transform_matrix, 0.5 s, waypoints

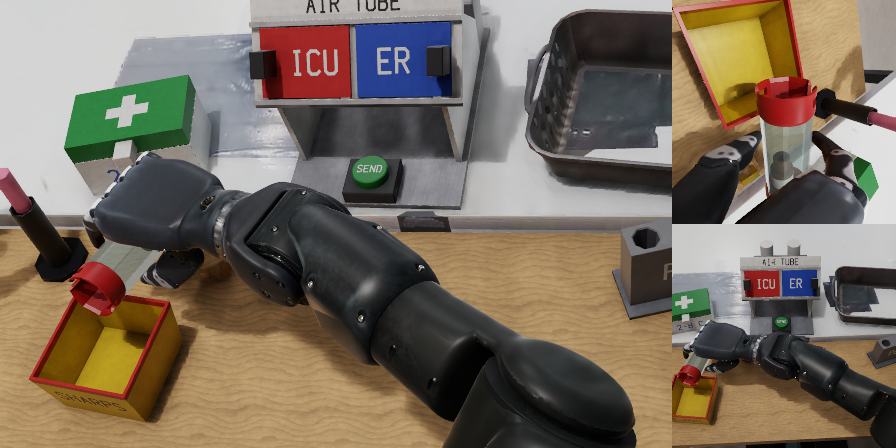R 440 222 71, 8 55 -83, 28 79 55, 41, tips 8 88 167, 8 148 177, -5 102 119, -25 104 120, -43 106 119. L 489 380 112, 30 -92 -24, 95 31 0, 35, tips -17 86 165, -18 145 177, -2 100 118, 18 103 120, 36 106 119. Camera 18 -210 693, 58 31 -76, 22 -95 -22
right matrix: -0.956 0.283 0.082 0.440 0.280 0.785 0.552 0.222 0.092 0.550 -0.830 0.071; gripper: 0.041; thumb: 0.008 0.088 0.167; index: 0.008 0.148 0.177; middle: -0.005 0.102 0.119; ring: -0.025 0.104 0.120; little: -0.043 0.106 0.119
left matrix: -0.071 0.950 0.305 0.489 0.230 0.313 -0.922 0.380 -0.971 0.005 -0.240 0.112; gripper: 0.035; thumb: -0.017 0.086 0.165; index: -0.018 0.145 0.177; middle: -0.002 0.100 0.118; ring: 0.018 0.103 0.120; little: 0.036 0.106 0.119

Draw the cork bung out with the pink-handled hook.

right matrix: -0.954 0.279 0.109 0.443 0.292 0.784 0.548 0.221 0.068 0.554 -0.830 0.072; gripper: 0.000
left matrix: -0.071 0.950 0.305 0.489 0.230 0.313 -0.922 0.380 -0.971 0.004 -0.240 0.112; gripper: 0.041; thumb: -0.017 0.087 0.165; index: -0.018 0.144 0.177
